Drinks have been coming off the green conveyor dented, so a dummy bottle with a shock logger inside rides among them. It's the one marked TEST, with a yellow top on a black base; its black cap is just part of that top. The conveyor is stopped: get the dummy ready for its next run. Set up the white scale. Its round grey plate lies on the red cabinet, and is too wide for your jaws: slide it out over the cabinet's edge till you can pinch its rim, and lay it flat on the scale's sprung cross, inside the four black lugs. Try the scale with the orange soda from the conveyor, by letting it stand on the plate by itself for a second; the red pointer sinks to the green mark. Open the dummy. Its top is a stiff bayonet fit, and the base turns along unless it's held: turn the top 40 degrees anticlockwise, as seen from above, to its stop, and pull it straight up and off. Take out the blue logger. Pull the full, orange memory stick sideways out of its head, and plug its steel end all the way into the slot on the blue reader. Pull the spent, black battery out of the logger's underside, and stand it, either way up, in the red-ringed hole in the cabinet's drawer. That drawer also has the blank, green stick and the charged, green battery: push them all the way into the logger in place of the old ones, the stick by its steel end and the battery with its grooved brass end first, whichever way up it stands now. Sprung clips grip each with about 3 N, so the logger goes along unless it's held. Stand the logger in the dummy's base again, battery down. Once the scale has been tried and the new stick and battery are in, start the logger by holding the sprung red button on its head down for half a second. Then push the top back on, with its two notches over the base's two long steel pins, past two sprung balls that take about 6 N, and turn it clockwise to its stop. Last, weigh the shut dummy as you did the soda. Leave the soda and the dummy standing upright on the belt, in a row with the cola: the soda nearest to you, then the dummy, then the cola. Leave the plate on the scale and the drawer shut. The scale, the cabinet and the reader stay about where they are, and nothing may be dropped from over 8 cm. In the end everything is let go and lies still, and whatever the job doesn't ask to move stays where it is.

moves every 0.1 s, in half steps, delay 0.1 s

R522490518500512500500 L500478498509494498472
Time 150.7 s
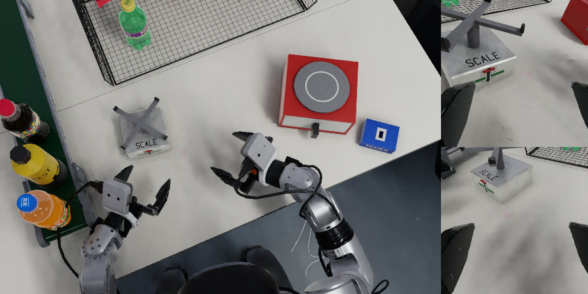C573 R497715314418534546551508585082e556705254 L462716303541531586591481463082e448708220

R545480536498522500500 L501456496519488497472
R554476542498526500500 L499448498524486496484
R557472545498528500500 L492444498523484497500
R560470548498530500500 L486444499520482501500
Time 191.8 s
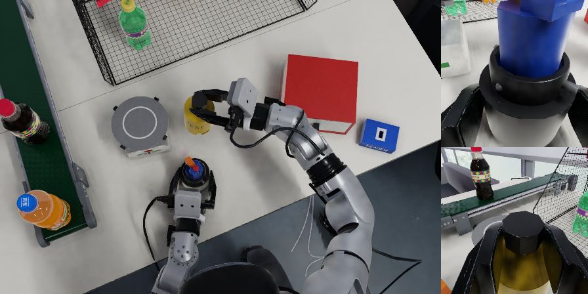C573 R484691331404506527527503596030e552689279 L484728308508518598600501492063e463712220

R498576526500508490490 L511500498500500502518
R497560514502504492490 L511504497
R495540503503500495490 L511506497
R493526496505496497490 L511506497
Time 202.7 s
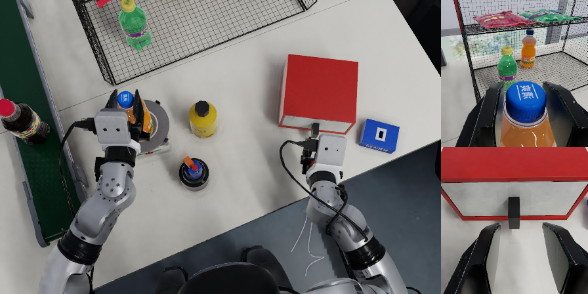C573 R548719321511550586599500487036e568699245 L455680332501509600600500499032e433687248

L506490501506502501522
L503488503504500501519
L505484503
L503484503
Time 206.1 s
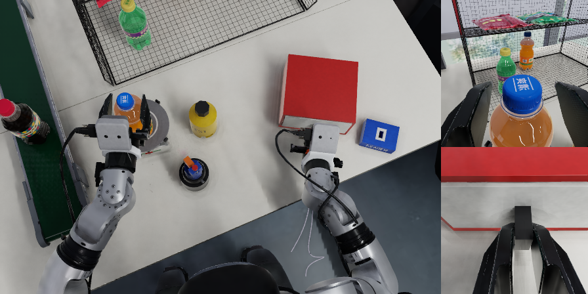C573 R547726327511551586599499488012e565701249 L456680330502506600600502498053e432687246

R491498434 L497502505498500500460
R491500434 L498500501498500500461
R491500434 L498500500500500500468
R494500457 L498500500500498500468
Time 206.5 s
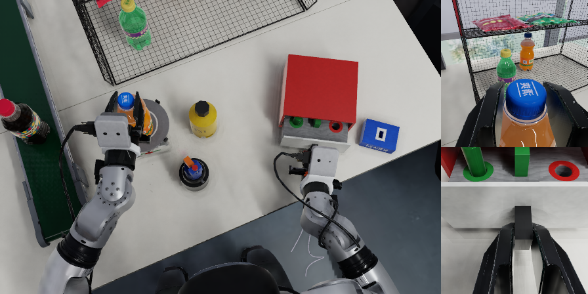C573 R546726316511550586599499488012e566701240 L456679331502506600600501498032e433687246

R497500479 L498500500500498500468
R499500494
R499500494
R499500496 L500472500
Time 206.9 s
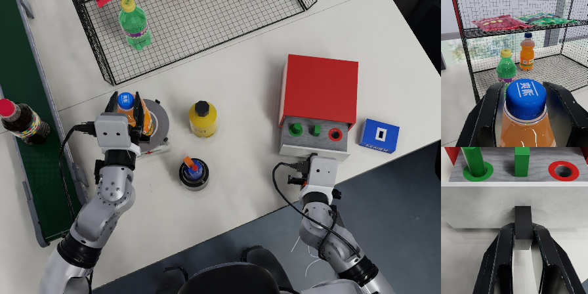C573 R546726313511550586599499488012e567700237 L456679331502506600600501498032e433687246

R499500496 L500444498
L481438479501502488490
L461446459502502476490
L464456462506500477490
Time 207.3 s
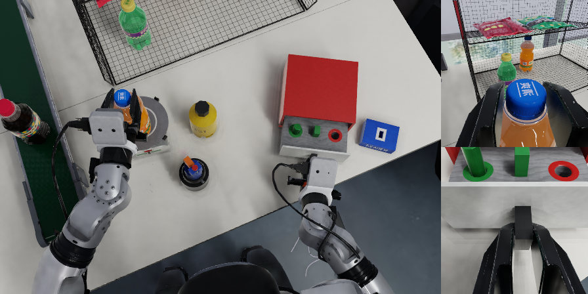C573 R545726312511550586599499488012e567700236 L454674329502509600600499498032e431684246

L465454458508502475490
L460456453509502471490
L447456448512500470490
L452452445513502470490
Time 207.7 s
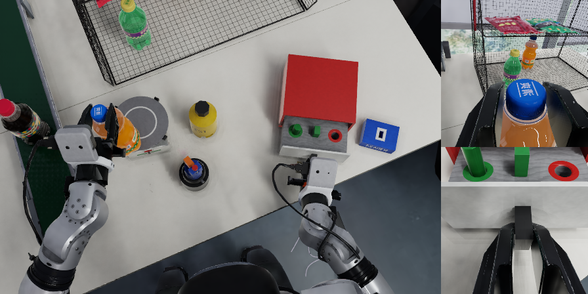C573 R545726312511550586599499488012e567700236 L446672321502510599599485500032e427683237

L448454442514502477490
L452458445513500482490
L454462445514500493490
L451468441512502501490
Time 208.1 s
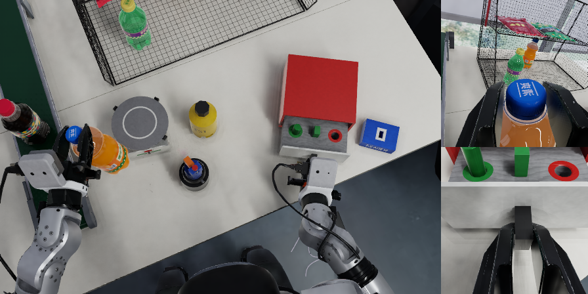C573 R545726312511550586599499488012e566700236 L437671311503509599596473499032e425682224

L453476447511500507490
L456478446510500517490e512510449
L456488444510500525490e519516449
L454502445505498528490
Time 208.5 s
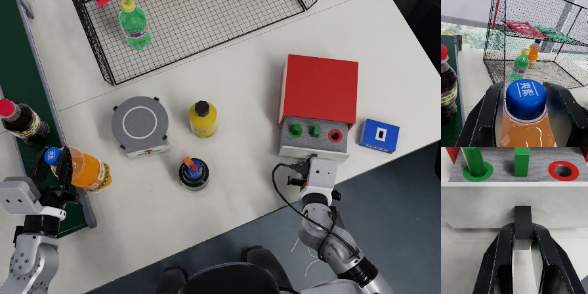C573 R545726312511550586599499488012e566700236 L430671301504508600597476498032e426683214

L455502448505498530490
L462498452507500531490
L463502456505498528490
L470496464506500524490
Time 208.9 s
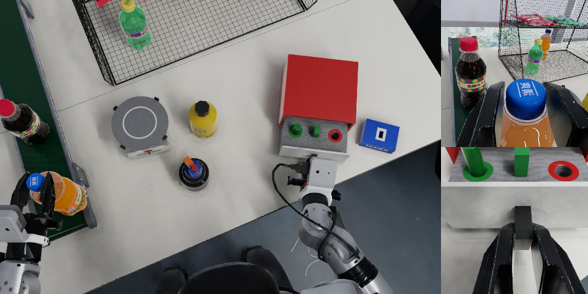C573 R545726312511550586599499488012e566700236 L423675292502509600600491498032e430685205

L481490477506500516490
L488500489504498509490
L495506497505500505490
L496510499
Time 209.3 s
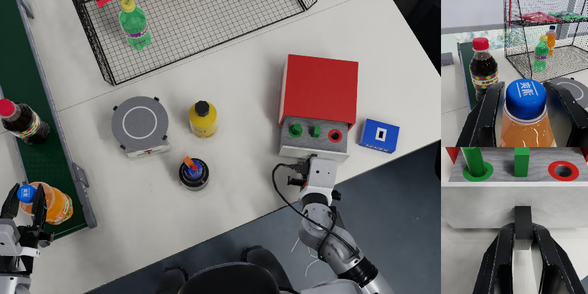C573 R545726312511550586599499488012e566700236 L420675289502508600600499499032e432685202

L500512500
L498510500
L500508498
L499506498
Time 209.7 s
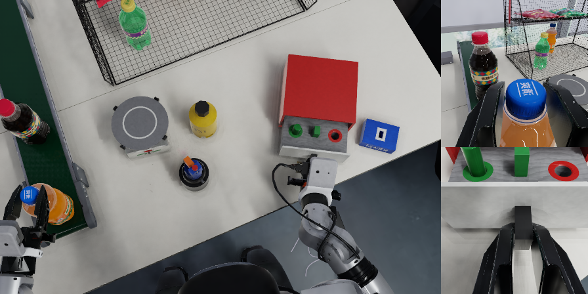C573 R545726312511550586599499488012e566700236 L420679289502508600600499498032e433687202

L498506500
L498506500
L498506500
L499504498
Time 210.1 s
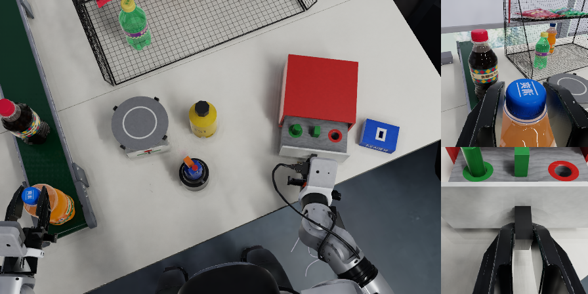C573 R545726312511550586599499488012e566700236 L420680289502506600600500498032e433688202

L499504498
L499504498
L499504498
L499504498
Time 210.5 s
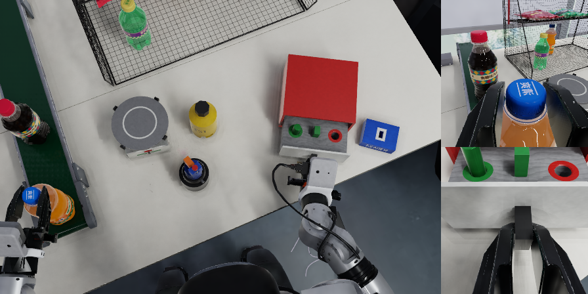C573 R545726312511550586599499488012e566700236 L420680289502506600600500497032e434688202

L498504500
L498504500
hold
hold
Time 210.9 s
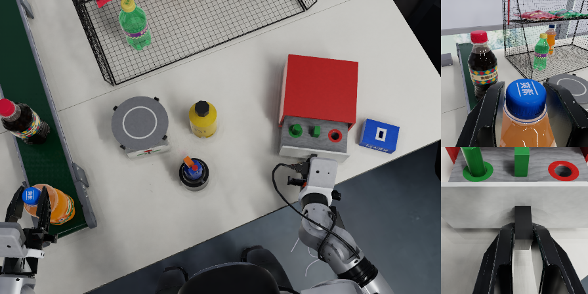C573 R545726312511550586599499488012e566700236 L420680289503505600600500497032e434688201

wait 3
L500502500498498500520
L500504500498498500520
L500502500498500500517
L506496499
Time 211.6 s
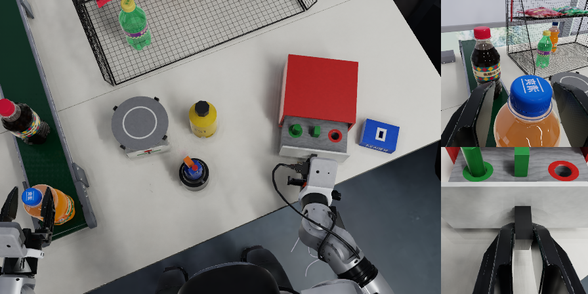C573 R545726312511550586599499488012e566700236 L419681288501507600600500499050e434688201

L504496501
L502496500
hold
L501490471
L500484440
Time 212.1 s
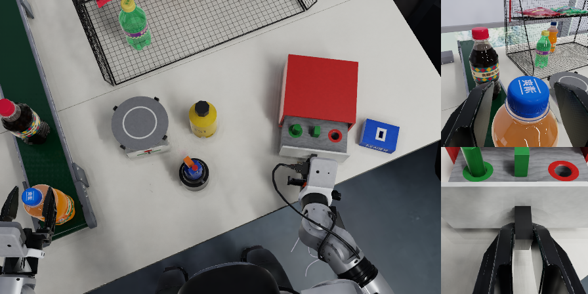C573 R545726312511550586599499487012e566700236 L419680288502507600600500498050e434688200

L500480432
L527490447504510499507
L553506460502518499507
L560516465500520500500
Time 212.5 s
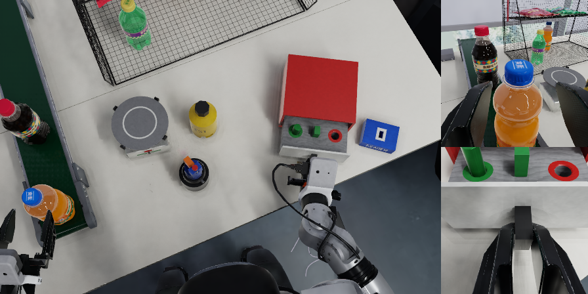C573 R545726312511550586599499487012e566700236 L422679278505507600600499495055e439687193

L566520473500524502500
L570526476500526502500
L578534478498528500500
L555528485498520500500
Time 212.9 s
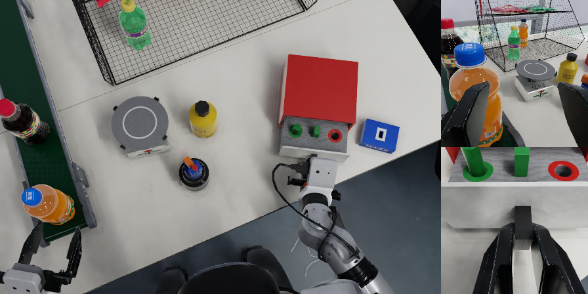C573 R545726312511550586599499487012e566700236 L433683273519506598598499482057e446688188

L557528485498520500500
L564532481496522499500
L578538478497526497500
L557526485497520497500
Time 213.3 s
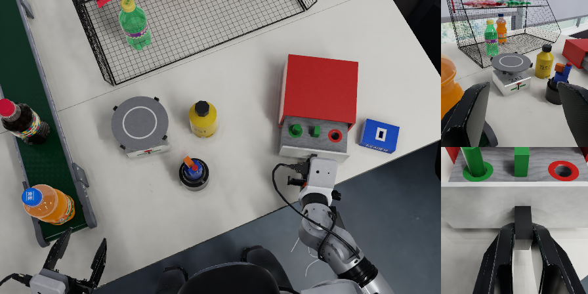C573 R545726312511550586599499487012e566700236 L443687270531507595595498469057e450689186

L560528492499520498500
L567536494499524498500
L571540495499524498500
L570542507499526498500
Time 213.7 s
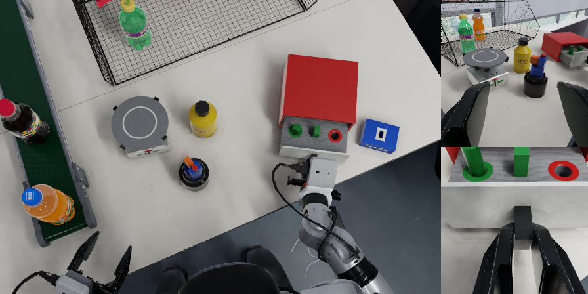C573 R545726312511550586599499487012e566700236 L454692268542507590591498458057e454691186

L569546519499526498500
L559542521499522498500
L550544531499520496500
L547546542499520496500
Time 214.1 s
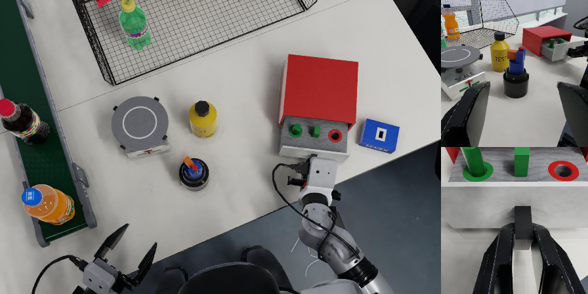C573 R545726312511550586599499487012e566700236 L463699272554507584584499446057e453696191

L544546548499520496500
L541548551499518496500
L536548556501516496500
L535546560501516496500
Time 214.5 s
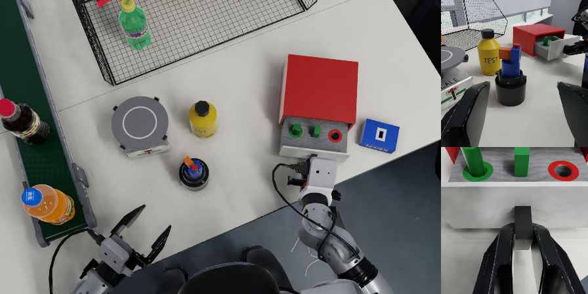C573 R545726312511550586599499487012e566700236 L469705282562504578578499438057e451703201

L529540542499512498500
L526534535499510498500
L525528531499510498500
L523524530500510498500
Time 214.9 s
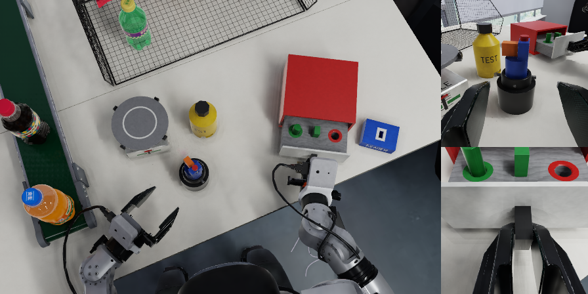C573 R545726312511550586599499487012e566700236 L472711290566503575575500434057e451707211

L523520524500510498500
L522516518500510498500
L521512515500508498500
L519510513500508498500
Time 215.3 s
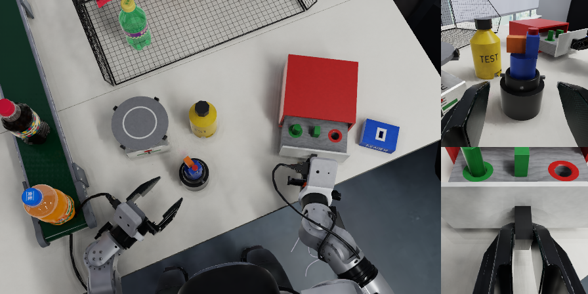C573 R545726312511550586599499487012e566700236 L473714295569503572572500431057e451709217

L519508513502508499500
L520508511502508499500
L520508511502506499500
L519504507500506498500
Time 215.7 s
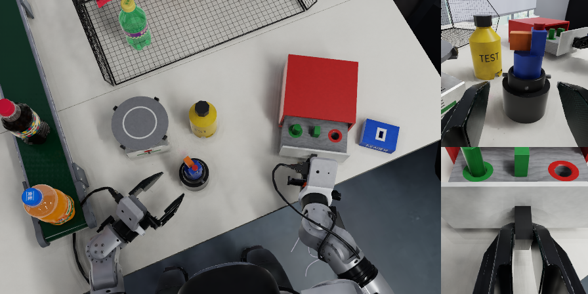C573 R545726312511550586599499487012e566700236 L474716298570502571571500430057e451709220

L517500504500506498500
L516498500
L515498499
L515498499
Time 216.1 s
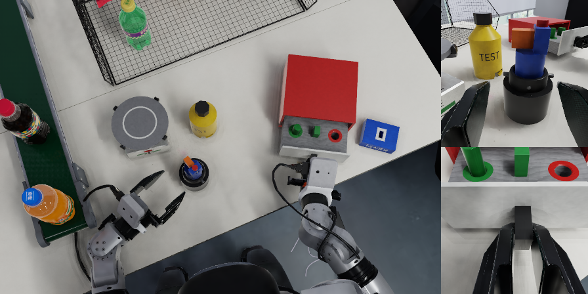C573 R545726312511550586599499487012e566700236 L474716299570502571571499430057e451709222

L515496499
L513496499
L508496500
L504496499
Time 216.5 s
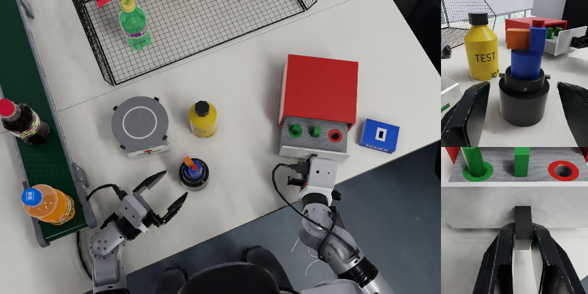C573 R545726312511550586599499487012e566700236 L476716298572502570570499428057e451709222

hold
hold
hold
hold
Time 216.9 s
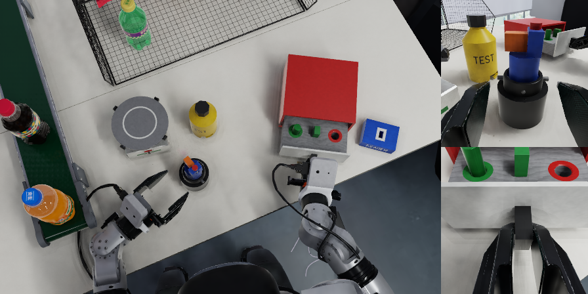C573 R545726312511550586599499487012e566700236 L476716298572501569569499428057e452710223

R500500500500500500518 L521500522500498500500
R500500500500500500518 L541500543
R498500500500500500515 L544504546500496502500
R496502499 L530512528497506503500
R496502499 L519512515497516503500
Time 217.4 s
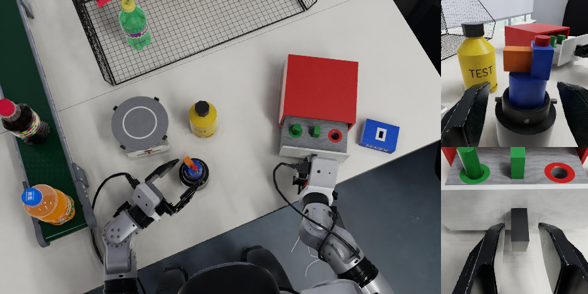C573 R546726312512550586599499486029e567700236 L482715304572499570570500428057e454710227

R496502499 L510508509498514501460
R496502499 L503506503498508500460
L500504500500502500460
L500502502500500500469
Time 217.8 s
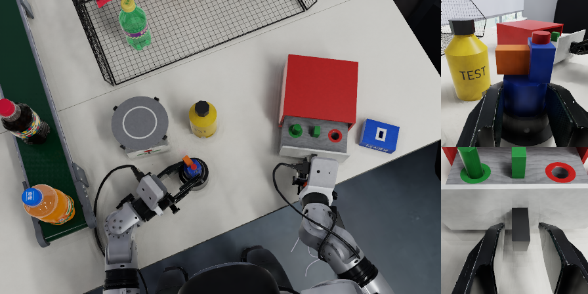C573 R546726312512550586599499487029e567700236 L484716306576501565565500424032e453710231

L500502500500500502469
L500502500500500502469
R498470493
R497442489500498502500
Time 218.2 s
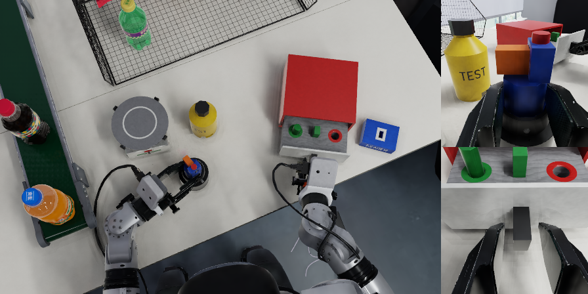C573 R546725312512550586599498487029e567700237 L484716306576500564564500424032e453710231

R495440488
R481456487494488507500
R466468486491478512500
R452476484488468516500
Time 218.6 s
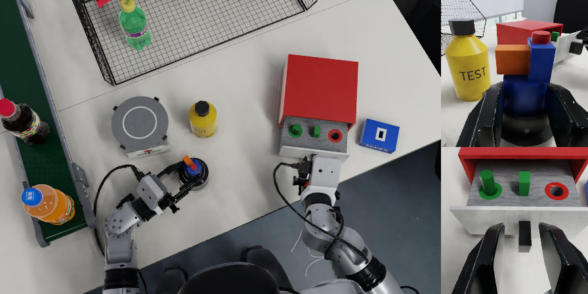C573 R543716310507551586600500491029e569698238 L484716306576501565565500424032e453710231

R445484482487464519500
R440488483487462521500 L500480500
R440488483487464521500 L498458500
R442486484487464519500 L500434500
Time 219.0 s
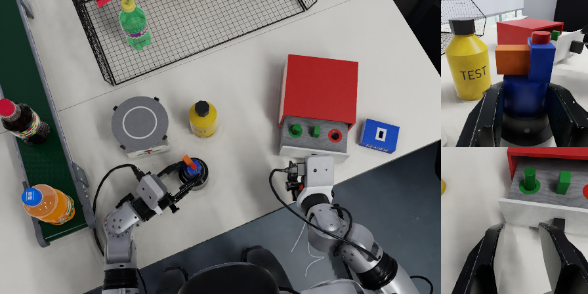C573 R534713308484556581599510512029e573694241 L484715306576503565565500424032e453709231

R440486483487462519500 L500418500
R440484485489462518500 L501418504504498499490
R441484488492464517500 L500422508509496506490
R439480489499466514500 L502450517516494518490
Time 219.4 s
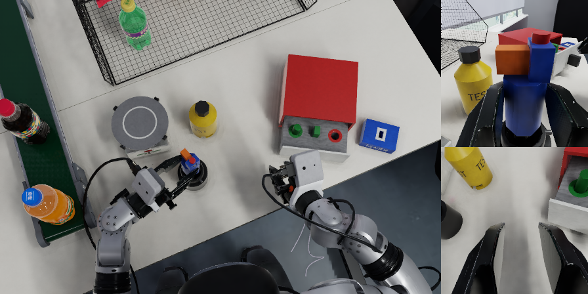C573 R523710305460557572592521534029e574692246 L484704306576504565565502424032e449708231

R436480491502466511500 L500476525520490528490
R432476494508468508500 L501496531522488534490
R431474495513468505500 L503498532524488537490
R435474498517472504500 L501498529524488535490
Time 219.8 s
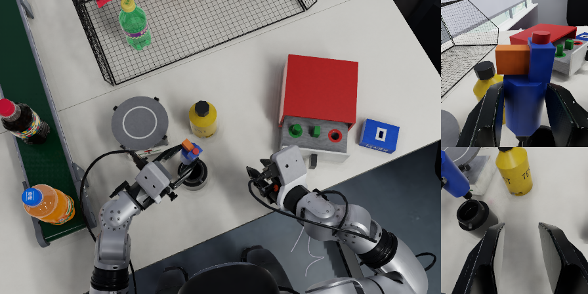C573 R511704304442550564581525553029e573692252 L484701311571510570568520429032e448707234

R444476501518476500500 L500500525521490530490
R454482501516482500500 L499498520519492525490
R475490502508488500500 L501494515513496515490
R479492503506492501500 L500492508518500519490
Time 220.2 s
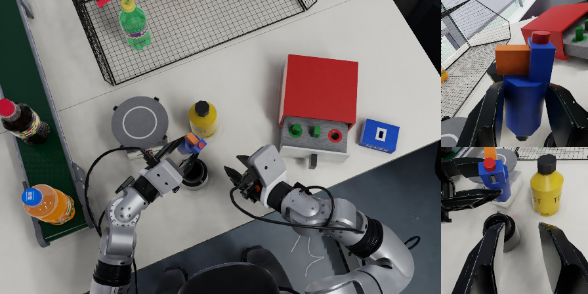C573 R501700304432542560572519567029e569694259 L484702314564514575566539436032e447706236

R480492505508492500500 L499492504523504522490
R480490507508492500500 L500490502527504525490
R484492506506494499500 L501490502524504520490
R486494505504494501500 L501488502520504517490
